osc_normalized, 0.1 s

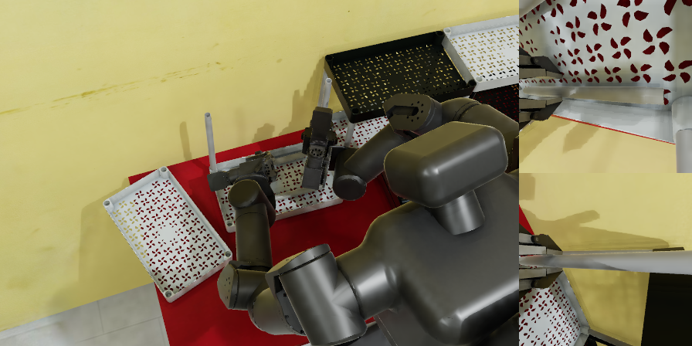R 533 -128 128, 74 -57 -37, -61 -79 0, 17. L 527 28 29, 40 -51 -76, 84 -14 53, 26. Camera -200 431 1375, 46 -23 -86, -45 -89 0

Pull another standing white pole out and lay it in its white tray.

[-0.004, -0.004, -0.008, 0.000, 0.000, 0.000, 1.00, 0.000, 0.000, 0.000, 0.000, 0.000, 0.000, 0.48]
